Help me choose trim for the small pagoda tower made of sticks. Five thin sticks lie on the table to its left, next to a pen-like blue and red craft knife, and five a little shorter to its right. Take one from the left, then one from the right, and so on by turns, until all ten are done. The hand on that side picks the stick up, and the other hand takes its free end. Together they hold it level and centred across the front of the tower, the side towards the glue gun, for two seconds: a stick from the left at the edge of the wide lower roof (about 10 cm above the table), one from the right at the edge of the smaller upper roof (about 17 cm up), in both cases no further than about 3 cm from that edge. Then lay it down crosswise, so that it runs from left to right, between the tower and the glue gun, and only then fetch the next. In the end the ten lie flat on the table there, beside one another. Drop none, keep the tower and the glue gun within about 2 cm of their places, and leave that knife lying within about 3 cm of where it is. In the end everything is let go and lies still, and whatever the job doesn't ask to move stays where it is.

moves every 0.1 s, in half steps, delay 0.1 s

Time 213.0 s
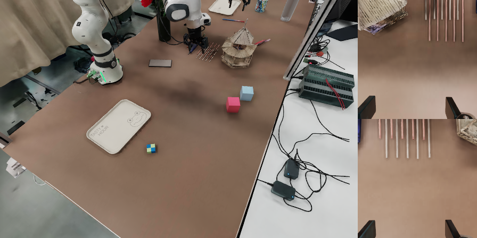C555 R526683503515599505587490452089e423549485 L596663591492599486412500548089e524551679

hold
hold
hold
hold
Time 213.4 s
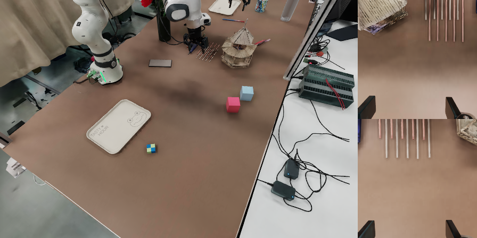C555 R526683503515599505587490452089e423549485 L596663591492599486412500548089e524551679

hold
hold
hold
hold
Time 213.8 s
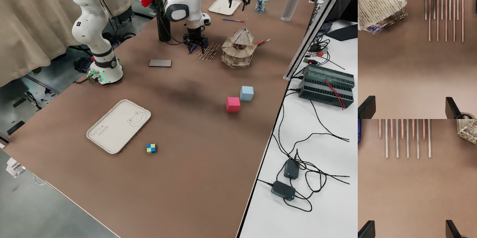C555 R526683503514599505587490452089e423549485 L596663591492599486412500548089e524551679

hold
hold
hold
hold
